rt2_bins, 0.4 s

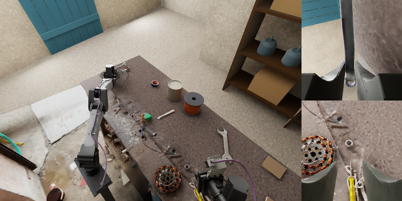R 326 -66 139, 44 80 -41, 88 -48 0, 41. L 433 917 37, 42 84 -33, -9 -32 -94, 16. Camera -4 -133 845, 45 53 -72, 76 -65 0

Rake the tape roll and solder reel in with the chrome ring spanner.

0 128 128 128 128 128 128 132 128 128 128 128 128 128 255
